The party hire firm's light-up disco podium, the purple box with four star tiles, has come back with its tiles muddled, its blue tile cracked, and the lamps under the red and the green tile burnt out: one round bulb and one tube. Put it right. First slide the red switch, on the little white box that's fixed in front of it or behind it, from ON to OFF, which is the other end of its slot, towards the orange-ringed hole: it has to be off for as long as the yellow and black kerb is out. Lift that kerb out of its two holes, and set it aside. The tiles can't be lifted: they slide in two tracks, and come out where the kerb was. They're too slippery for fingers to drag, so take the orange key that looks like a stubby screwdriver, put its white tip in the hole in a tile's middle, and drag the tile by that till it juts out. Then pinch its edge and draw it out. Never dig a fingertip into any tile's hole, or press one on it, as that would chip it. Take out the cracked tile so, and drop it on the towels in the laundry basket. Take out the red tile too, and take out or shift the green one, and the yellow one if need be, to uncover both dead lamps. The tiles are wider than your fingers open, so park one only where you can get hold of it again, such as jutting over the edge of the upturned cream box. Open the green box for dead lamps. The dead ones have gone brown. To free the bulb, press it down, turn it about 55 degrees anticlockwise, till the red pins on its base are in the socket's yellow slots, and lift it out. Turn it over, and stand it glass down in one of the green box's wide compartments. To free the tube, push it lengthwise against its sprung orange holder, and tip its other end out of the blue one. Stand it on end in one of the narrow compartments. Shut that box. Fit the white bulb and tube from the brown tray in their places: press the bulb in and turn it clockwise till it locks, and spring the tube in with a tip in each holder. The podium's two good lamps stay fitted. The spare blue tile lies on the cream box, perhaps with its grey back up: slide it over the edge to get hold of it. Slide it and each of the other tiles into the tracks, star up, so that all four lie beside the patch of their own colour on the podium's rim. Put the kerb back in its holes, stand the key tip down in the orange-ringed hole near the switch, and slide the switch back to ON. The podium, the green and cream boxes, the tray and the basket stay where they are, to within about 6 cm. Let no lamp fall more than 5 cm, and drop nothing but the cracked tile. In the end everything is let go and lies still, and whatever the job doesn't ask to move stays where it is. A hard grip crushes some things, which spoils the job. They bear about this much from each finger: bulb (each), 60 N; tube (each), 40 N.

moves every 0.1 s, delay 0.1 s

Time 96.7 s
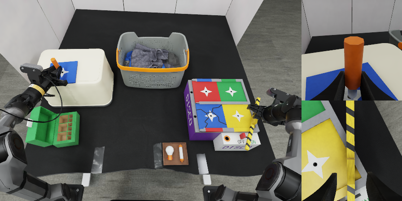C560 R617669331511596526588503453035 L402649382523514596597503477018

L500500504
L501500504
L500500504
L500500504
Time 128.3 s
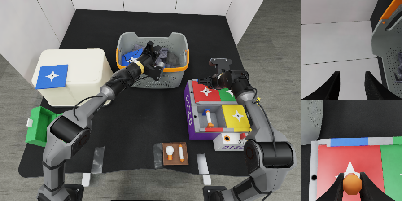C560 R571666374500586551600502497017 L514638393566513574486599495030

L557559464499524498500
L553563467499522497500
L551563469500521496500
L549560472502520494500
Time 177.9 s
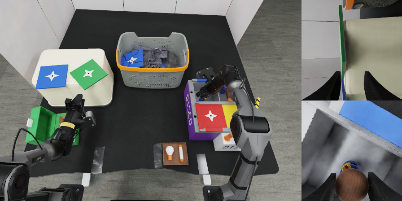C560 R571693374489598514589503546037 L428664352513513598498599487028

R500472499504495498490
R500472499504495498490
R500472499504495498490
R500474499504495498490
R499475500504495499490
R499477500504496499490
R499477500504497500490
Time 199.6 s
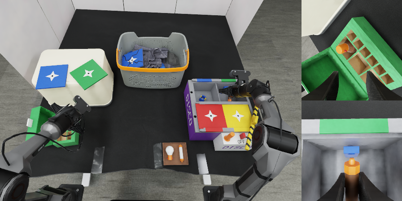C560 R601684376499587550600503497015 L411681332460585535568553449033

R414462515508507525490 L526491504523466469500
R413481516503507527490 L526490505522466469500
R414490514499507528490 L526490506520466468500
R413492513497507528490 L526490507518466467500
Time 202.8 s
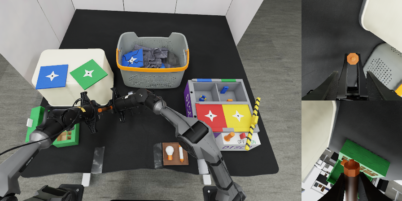C560 R447685348418558505527545415015 L446671340519583552474453584033

R497500502
R499499503
hold
hold
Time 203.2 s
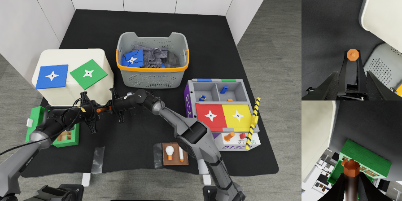C560 R446685348418557505526546415015 L446671340519583552474453584033

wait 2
L502504502
L504508505500501500500
L505511507
L505512508
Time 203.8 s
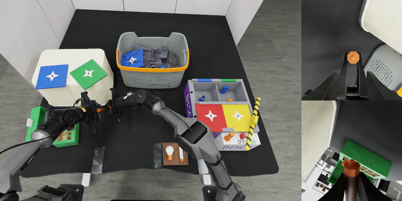C560 R446685349418557506526546415015 L446672341519583552475453584033

L505510507
L505508506
L506507505
L506505504
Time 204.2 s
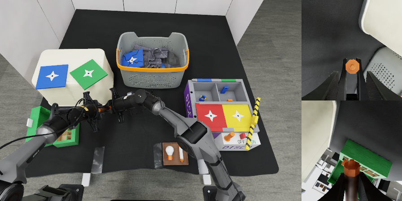C560 R446685349418557506526546415015 L446676343518583552475452584033

L506505503
L505505503
L505504503
L505502501
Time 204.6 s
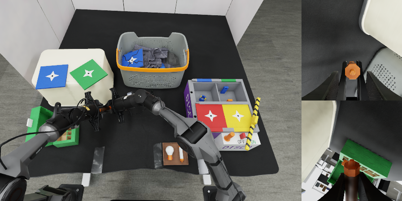C560 R446685349418557506526546415015 L446678344518583552475452584033

L504500500
L504499500
L504499500
L504500499
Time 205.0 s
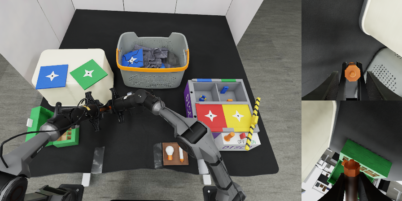C560 R446685349418557506526546415015 L447679345518583552475452584033

L503499500
L502499500500501499493
L501500500500500499493
L501500500500500500486
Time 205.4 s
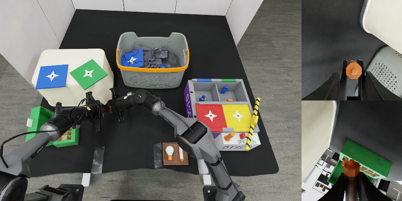C560 R446685349418557506526546415015 L448678345520583552475453584029

L500500500500500500486
L499500500500500500488
L499500500500500500491
L499500500500500500492
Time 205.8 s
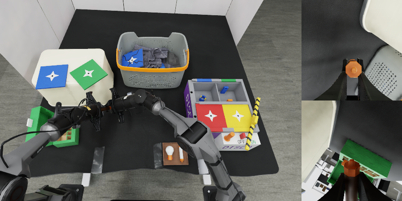C560 R446686349418557506526546415015 L448678345520583552475453584013

L500500499500500500493
L500500499500500500495
hold
hold
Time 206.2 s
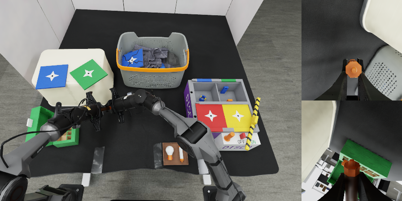C560 R446686349418557506526546415015 L448678345520583552475453584013

hold
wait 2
L500500500500500500523
L500500500500500500523
L500500500500500500513
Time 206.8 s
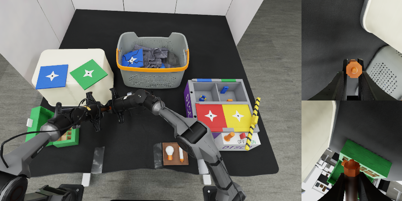C560 R446686348418557506526546415015 L448679345520583552475453585027

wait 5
L498495498
L497491496
L495487491500501499500
L494486488500501498500
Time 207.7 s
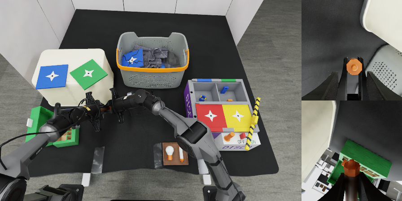C560 R446686348418557506526546415015 L448677344520583553475452584034

L493491490501503494500
L493498492501505491500
L494502495503507488500
L495502497504508486500
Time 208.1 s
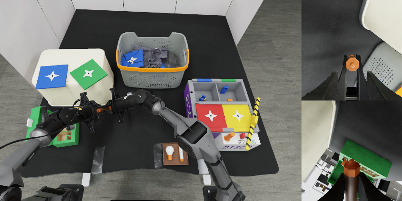C560 R446686348418557506526546415015 L445675342527580553474453584034

L495501497506509484500
L495502497506511482500
L496503497505510483500
L498501497505510485500
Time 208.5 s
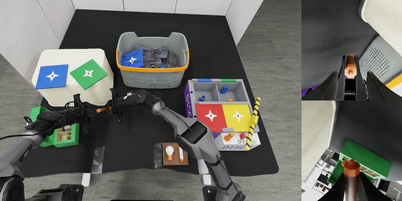C560 R446686348418557506526546415015 L441675342544571555473453584034

L501500498504507490500
L502499498502505493500
L503500498501502496500
L503500498500501497500
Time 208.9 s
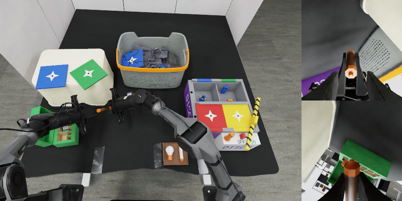C560 R446686348418557506526546415015 L441675341555564554473453584034

L503500499
L503500499
L502500499
hold
